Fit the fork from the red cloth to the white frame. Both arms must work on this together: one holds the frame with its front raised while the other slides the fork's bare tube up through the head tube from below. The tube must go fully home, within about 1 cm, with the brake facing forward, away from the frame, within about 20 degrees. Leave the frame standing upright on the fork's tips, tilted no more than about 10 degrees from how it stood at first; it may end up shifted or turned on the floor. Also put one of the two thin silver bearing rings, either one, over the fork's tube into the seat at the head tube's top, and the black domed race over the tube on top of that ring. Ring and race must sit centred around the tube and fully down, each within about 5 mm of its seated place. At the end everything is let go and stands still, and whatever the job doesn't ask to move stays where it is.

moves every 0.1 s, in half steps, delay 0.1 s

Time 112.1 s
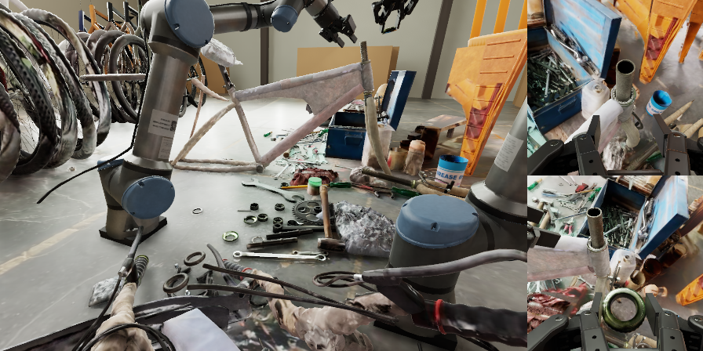C522 R604470503521572566597476496044 L579478529574559532553479418054

R492500524 L416460460
R482500554497502499490 L444472472
R475500574 L462480480
R470498593496502501490 L484488491
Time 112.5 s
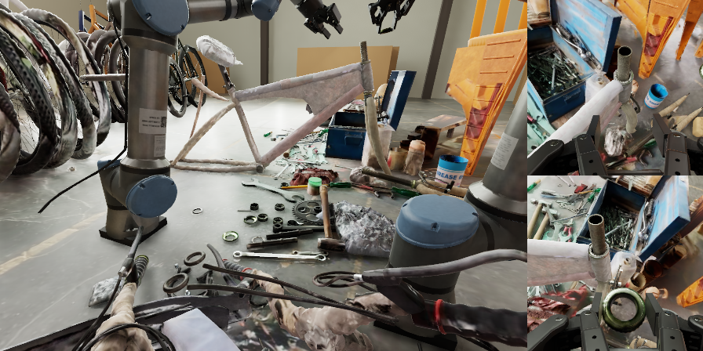C522 R602470509521572566597476495044 L566472523574559532553479418054

R471498595 L492494495
R471498597496502501490 L497496497
R471502597 L499496498
R480506587 L499494498
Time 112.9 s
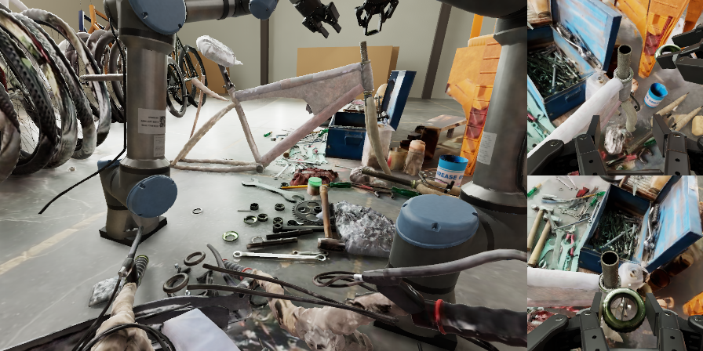C522 R597469526521574564597476495044 L564472522574559532553479418054

R487514578 L499494498
R497516559 L499496498
R503516546
R505512528
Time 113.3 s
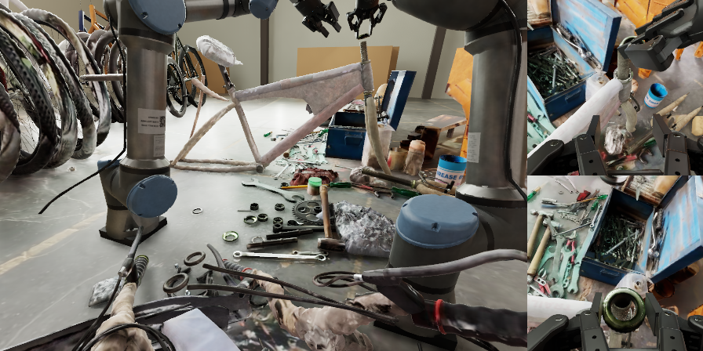C522 R595471539522574564597476495044 L564471522574559532553480417054

R503508518
R501504508
R500502504
hold
